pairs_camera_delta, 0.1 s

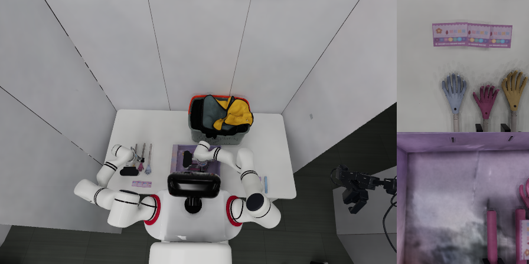R 23 233 1316, 0 46 89, 4 -89 46, 11. L -364 181 1302, 0 27 96, -100 -3 1, 28. Camera 1292, 0 -46 -89

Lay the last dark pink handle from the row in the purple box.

R: position x=-1 y=+0 z=+0 rotation rx=+0.0 ry=-0.4 rz=+0.2 grip=+13 | L: position x=+0 y=+3 z=+4 rotation rx=+0.1 ry=+0.0 rz=+0.1 grip=+1
